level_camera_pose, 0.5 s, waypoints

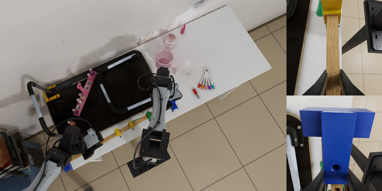R 88 1125 246, 9 98 -17, 49 -19 -85, 26. L -203 1136 77, 63 75 20, 49 -18 -86, 16. Camera 1249, 0 97 26, 100 0 0
R522781312509598483549481415026 L449784269563575520549482414016

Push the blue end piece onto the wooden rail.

R521783312508598484553482417023 L449784269563575520549482414000
